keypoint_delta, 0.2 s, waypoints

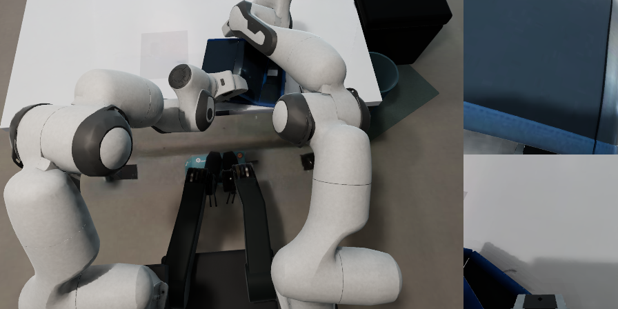R 29 919 821, -38 91 17, 88 30 37, 0. L -36 941 574, 38 88 29, 89 -43 13, 0. Camera 983, -1 93 37, 100 1 0

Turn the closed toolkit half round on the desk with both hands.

R479507497510505498510503500 L522488501495494517495495516
